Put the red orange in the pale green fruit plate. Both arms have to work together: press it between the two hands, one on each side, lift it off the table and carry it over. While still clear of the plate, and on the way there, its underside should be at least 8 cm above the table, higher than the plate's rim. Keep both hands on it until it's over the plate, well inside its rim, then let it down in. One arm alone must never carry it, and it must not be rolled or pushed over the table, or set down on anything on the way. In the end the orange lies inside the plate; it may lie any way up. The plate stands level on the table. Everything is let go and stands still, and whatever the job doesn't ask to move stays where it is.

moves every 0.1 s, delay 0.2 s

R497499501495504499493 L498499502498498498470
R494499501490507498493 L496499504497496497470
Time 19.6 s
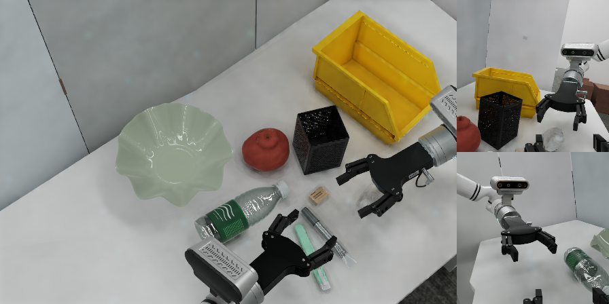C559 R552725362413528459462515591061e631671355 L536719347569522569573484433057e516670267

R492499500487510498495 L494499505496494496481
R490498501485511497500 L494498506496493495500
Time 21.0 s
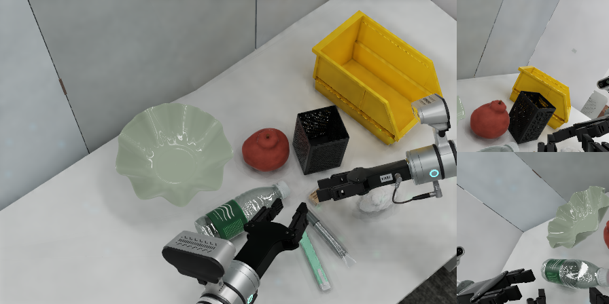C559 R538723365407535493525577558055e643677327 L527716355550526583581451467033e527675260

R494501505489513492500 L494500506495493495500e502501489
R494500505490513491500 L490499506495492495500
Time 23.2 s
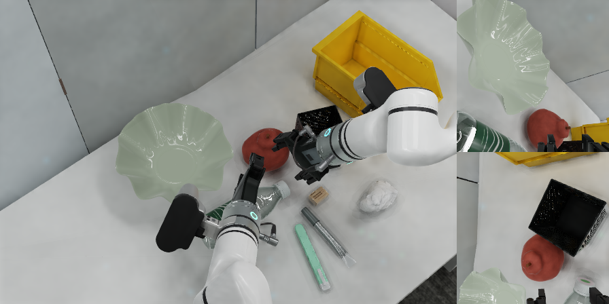C559 R529726381468588534558547434055e607664352 L513724376511557581534421551033e525675260

R503504514503516501500 L496511516492490494500
R501503512503513502500 L502509514494493494500e494494520
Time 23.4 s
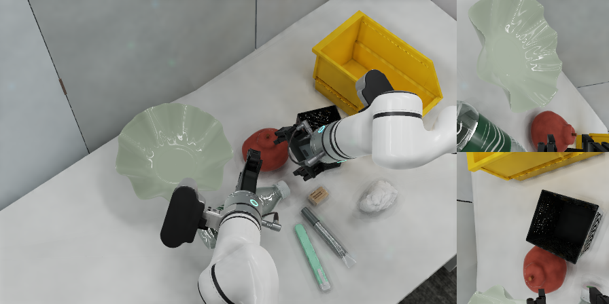C559 R530727385473588540548548426055e604662353 L510727379506562578525424559033e524674264

R502503510503510501500 L501507511495494496500e489493515
R501501505502505501500 L496503506497497500500
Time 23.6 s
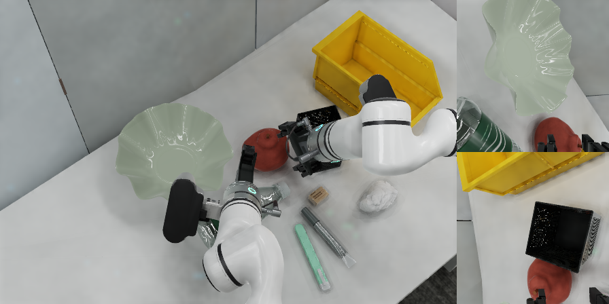C559 R530728388477586545537551422055e601660353 L511730382505567575516426565033e522672269

R500500505501504501500 L497502506498498500500
R502501507501506501500e497492509 L498505505497496498500
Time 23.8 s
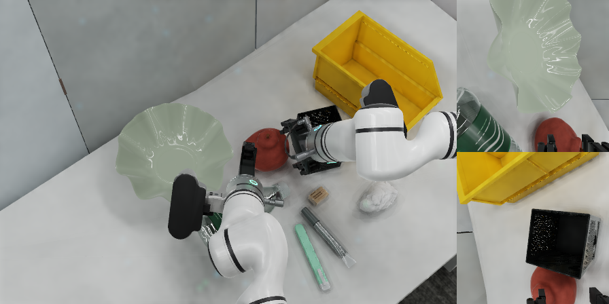C559 R530728388478586547535551422055e601660353 L510730383503568574515427567033e521672271

R501501507502506502500e496491510 L500504506497496497500e489493508
R501500508502505502500 L501503506498497497500e485491506
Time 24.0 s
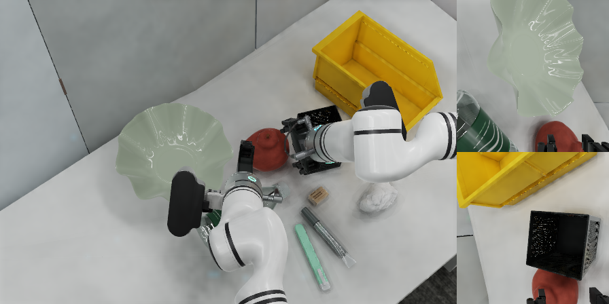C559 R531729389480585548531552420055e600659354 L509731384502569572511428569033e521671272

R502500507502505501500 L495502505498498499500
R502501506502505501500 L497503505498497499500
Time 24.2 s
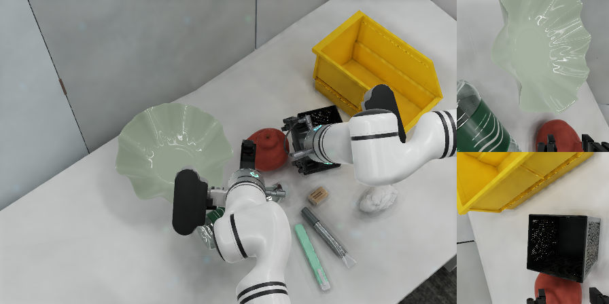C559 R531729391481584550526554420055e599657355 L510732385502571571507430571033e518669274

R500501502501504501500e495492506 L500502505499497499500
Re497492508 L501501503e493495503
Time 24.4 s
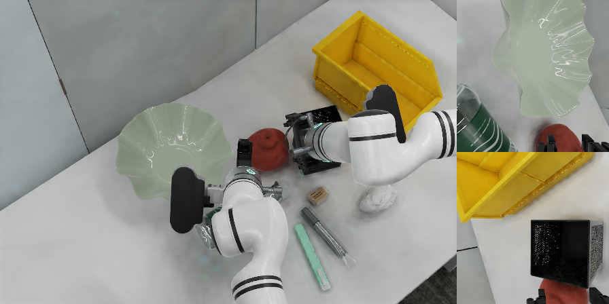C559 R532729392482583552523555420055e599657355 L509733386501572570505430572033e518669276

R499498503 Le491495501
R500499502 L496498501
